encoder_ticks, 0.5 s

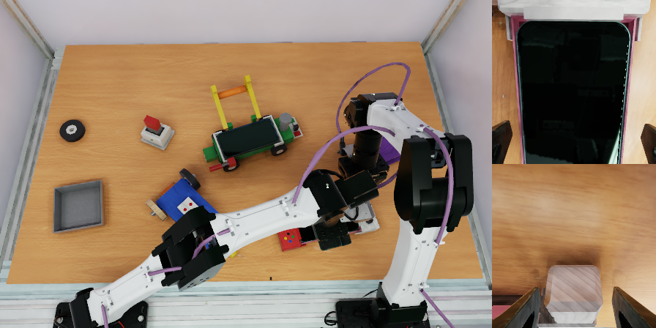R joints 3 124 87 -78 3 -7, 296 -294 23, -42 -8 -90, 20 -98 0, 51. L joints -67 147 133 -62 3 11, 209 -205 37, 5 -25 -97, -98 -20 0, 92. Camera 0 -3 863, 40 -1 -92, -1 -100 1
2084,3458,3034,1165,2078,1971,51,1282,3719,3558,1348,2080,2172,92

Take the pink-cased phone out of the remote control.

2088,3464,3033,1177,2079,1970,50,1288,3723,3547,1362,2084,2166,92
